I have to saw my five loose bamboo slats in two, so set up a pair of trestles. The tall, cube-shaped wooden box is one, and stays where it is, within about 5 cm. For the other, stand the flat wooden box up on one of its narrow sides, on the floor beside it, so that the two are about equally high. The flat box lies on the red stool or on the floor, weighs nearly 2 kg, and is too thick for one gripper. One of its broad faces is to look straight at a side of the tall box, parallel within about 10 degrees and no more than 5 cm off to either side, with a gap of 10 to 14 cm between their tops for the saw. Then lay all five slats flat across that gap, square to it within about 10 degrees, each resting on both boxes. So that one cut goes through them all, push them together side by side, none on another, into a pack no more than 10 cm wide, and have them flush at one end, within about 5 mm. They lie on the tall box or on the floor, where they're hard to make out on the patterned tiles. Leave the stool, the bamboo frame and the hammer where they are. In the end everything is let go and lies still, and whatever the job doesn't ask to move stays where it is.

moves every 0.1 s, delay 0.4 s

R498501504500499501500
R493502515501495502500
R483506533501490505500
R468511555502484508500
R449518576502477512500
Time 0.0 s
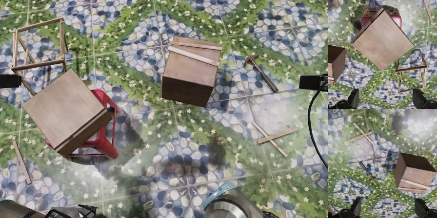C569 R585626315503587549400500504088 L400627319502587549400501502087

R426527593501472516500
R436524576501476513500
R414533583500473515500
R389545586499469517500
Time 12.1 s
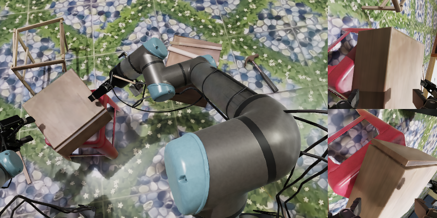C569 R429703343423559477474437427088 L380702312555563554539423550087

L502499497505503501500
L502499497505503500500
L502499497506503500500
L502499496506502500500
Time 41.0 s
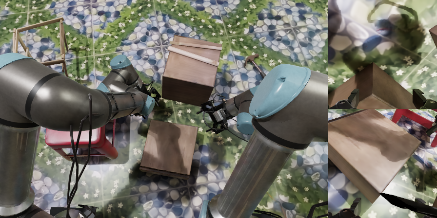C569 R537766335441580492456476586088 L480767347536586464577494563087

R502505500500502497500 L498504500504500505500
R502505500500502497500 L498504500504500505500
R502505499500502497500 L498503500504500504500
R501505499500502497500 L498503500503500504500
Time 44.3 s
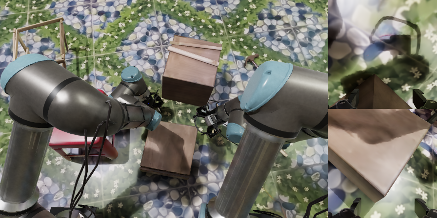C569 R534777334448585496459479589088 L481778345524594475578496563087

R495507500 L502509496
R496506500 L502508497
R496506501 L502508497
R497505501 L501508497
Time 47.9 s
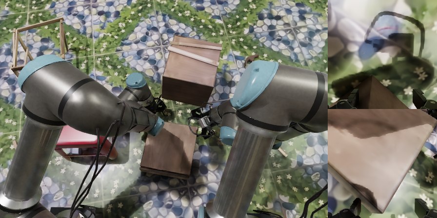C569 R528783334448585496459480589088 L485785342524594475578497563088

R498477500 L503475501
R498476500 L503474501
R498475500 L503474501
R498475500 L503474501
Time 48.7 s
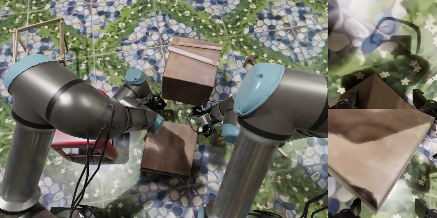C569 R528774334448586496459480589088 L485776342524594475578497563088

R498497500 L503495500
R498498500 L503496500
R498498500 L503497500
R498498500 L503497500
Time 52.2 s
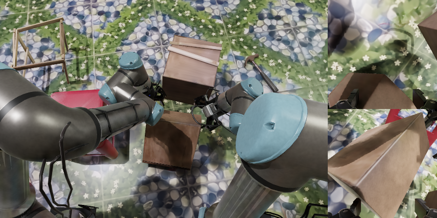C569 R528747334448586495459480589088 L485749342524594475578497563088

R499481501 L504479501
R498482502 L504480501
R498485502 L504483501
R498487502 L504485501
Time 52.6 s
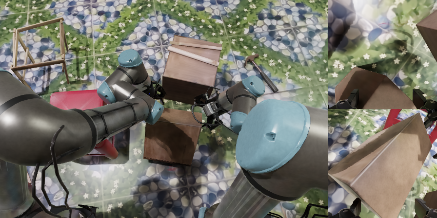C569 R528743334448586495459480589088 L484745342524594475578497563088

R498487502 L504485501
R498486501 L504484501
R500500500 L500500500500500500500
L500500500
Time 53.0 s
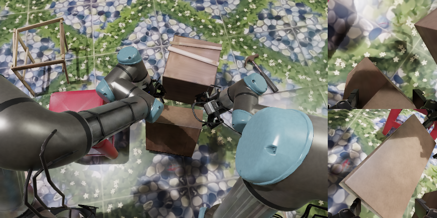C569 R528739334448586495459480589088 L484741342524594475578497563088

R501502500 L499502500
R502503500 L498503500
R502503499 L498502500
R502503499 L498507500
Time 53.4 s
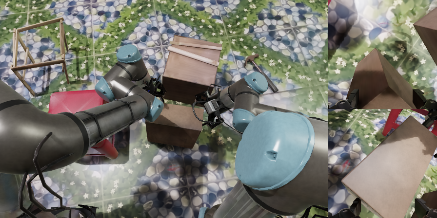C569 R528738334448586495459480589088 L485739342524594475578497563087

R502502500 L498507500
R502502500 L498506500
L498504500
L498503500
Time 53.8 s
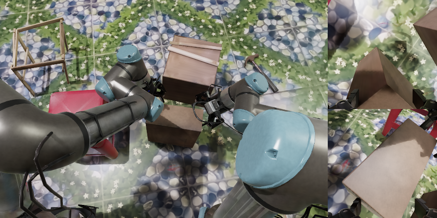C569 R529738334448585496459479589088 L485740342524594475578497563087

L499502500
hold
hold
hold
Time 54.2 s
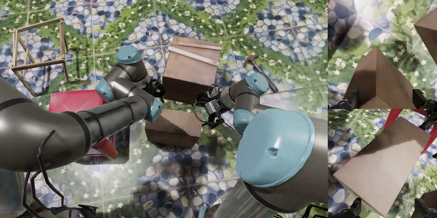C569 R529739334448585496459479589088 L484741342524594475578497563087

hold
R505496499 L496496502
R510493499 L491493503
R511492499 L490492503
R509479499 L492482503
R505466499 L495473502
R498459492504496494500 L491461500500497500500
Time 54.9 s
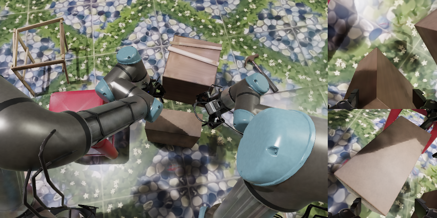C569 R529739334448585496459479589088 L484742342524594475578497563087

R492455485508493490500 L486451499500494501500
R490463483509492488500 L483455498499492501500
R489472482509492489500 L481461497499491501500
R490480484508493490500 L481470496499492501500
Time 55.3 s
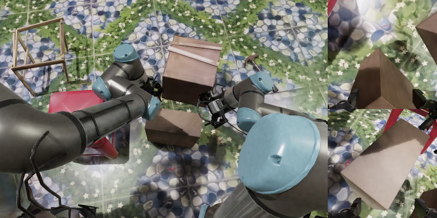C569 R532735333448585496459479589088 L482738343524594475578497563087

R491484486508494492500 L482475496499492501500
R492487486507494492500 L483478495499492501500
R492488487507494493500 L483480495499492501500
R494491490505495494500 L487484496500494501500
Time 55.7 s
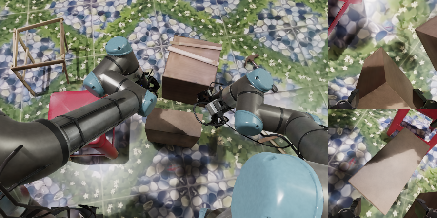C569 R530726330456590498452478585088 L478728343525594476574498567087

R494491490505495494500 L487485497500494501500
R493491490505495494500 L486484497500494501500
R493490489506495494500 L485483497499493501500
R492490488506495493500 L484482496499493501500
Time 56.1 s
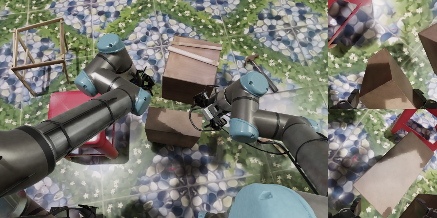C569 R528723327462592502446476581088 L474723342525594476569499572087

R492489488507495493500 L483482496499492501500
R492489488507495493500 L483481496499492501500
R493491490505496494500 L487485497500494500500
R494491490505496494500 L486485497500494501493
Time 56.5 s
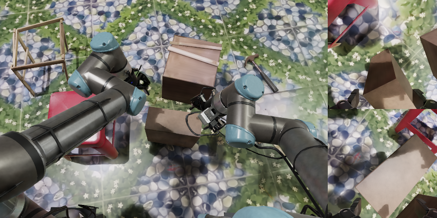C569 R527720324466594504441476577088 L470719341526594477566500576087

R493491490505495494500 L486485497500494501493
R493491489506495494500 L485483496499493501493
R492490488506495494500 L484482496499493501490
R492490488506495493500 L483482496499492501500
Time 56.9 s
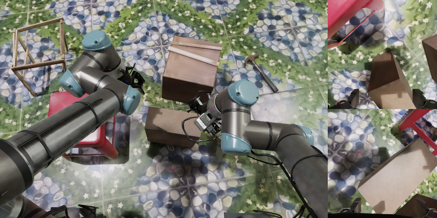C569 R525718322472596508437475574088 L467715340526594478561501579087

R492489487506494493500 L483482496499492501500
R494491490505496494500 L487485497499494501500
R494491490505495494500 L487485497499494501494
R494491490505496494500 L486485497499494501495
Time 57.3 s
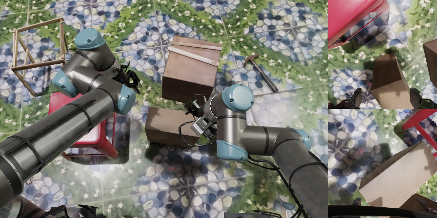C569 R524716319476596511433475570088 L463712339527594479557502582080

R493491489506495494500 L485483496500493501495
R492490488506495493500 L484482496500493501495
R492489488507495493500 L483482496500493501500
R492489487507494493500 L483482496499492501500
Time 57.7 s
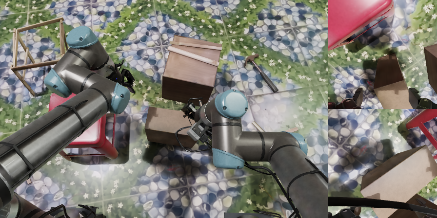C569 R522714317481597514429476566088 L460708338527594480552503586077

R494491490505496495500 L486485497499494501500
R494491490505496495500 L486485497499494501491
R494491490505496494500 L486485496499494501491
R493491489506495494500 L485483496500493501491
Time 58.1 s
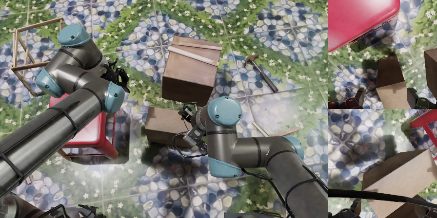C569 R520712314486597518425477562088 L456704338528594481547504588072

R492490488506495493500 L484482496500493501490
R492490488506494493500 L483482496500492501500
R492489488506494493500 L483482496499492501500
R494491490505495494500 L486485497499494500500
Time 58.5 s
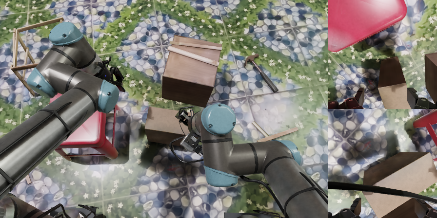C569 R519710312490597522422478558088 L452701337528594482542505591070

R494491490505496494500 L486485497499494500492
R494491490505496494500 L486484497499494500493
R493490489506495494500 L486483497500493501493
R492490488506495494500 L485482497500493501490
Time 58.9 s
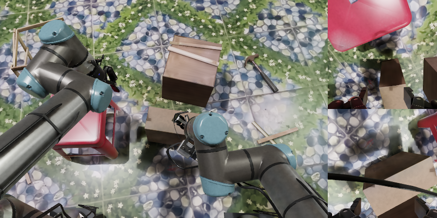C569 R517707309494596527418480553088 L448697336528594483536506593063

R492489487507495493500 L484481497500492501500
R492489487507495493500 L483481497499492501500
R494491490505496495500 L487484497499494501500
R494491490505496495500 L486484497499494501494
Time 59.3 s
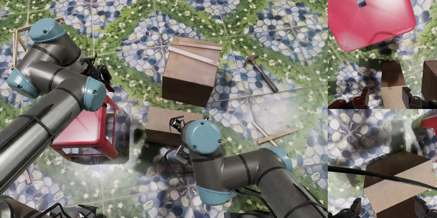C569 R516705307498595531415483549088 L445694335529594484531507595056

R494491490505495495500 L486484497500494501495
R493491489506495494500 L485483497500493501495
R492490488506495493500 L484482497500493501495
R492490488506494493500 L484481497500492501500
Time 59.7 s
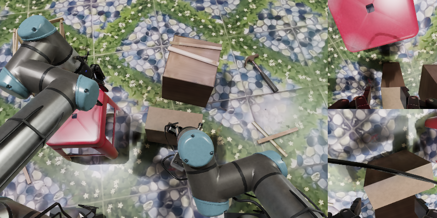C569 R514703304502594535412485545088 L441690334529595485525508596052

R492489487506494493500 L483481497499492501500
R494491490505495494500 L487484497499494501500
R494491490505496494500 L487485497499494501492
R494491490505496495500 L487485497500494501492
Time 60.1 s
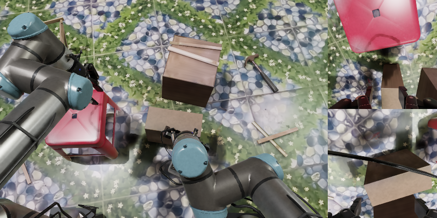C569 R513701302505592540410487541088 L438686333529595486520509598047

R494491490505496495500 L487485497500494501492
R494491490505496495500 L487485497500494500490
R494492491505496495500 L488486498500495500500
R494493491505496495500 L489487498500495500500
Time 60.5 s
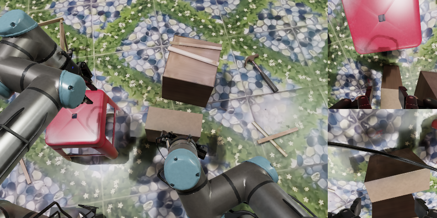C569 R511698299508589544407491536088 L434682332529595487515510598047

R495493492504497496500 L490488498500496500500
R495494493504497496500 L491489498500496501500
R496495493503497497500 L492489498500496501500
R497495494503498497500 L494491499500497501500
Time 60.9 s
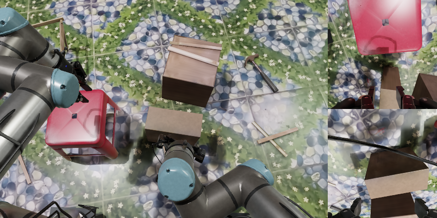C569 R510696297511587548406494533088 L431679332529595488510510599039

R497496495502498497500 L494492499
R497496495502498498500 L495492499500498500500
R497496495502498498500 L495493499500498500500
R497496496502498498500 L495493499
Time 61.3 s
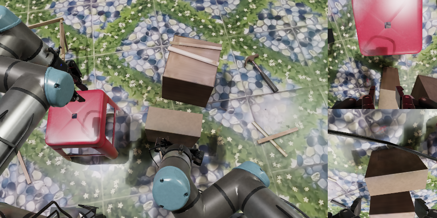C569 R509695296513585551405496530088 L429677331529595488507510599037

R497496496502498498500 L495494499500497500500
R498497496502498498500 L496494499
R498497497 L496494500
R498497497 L497494500
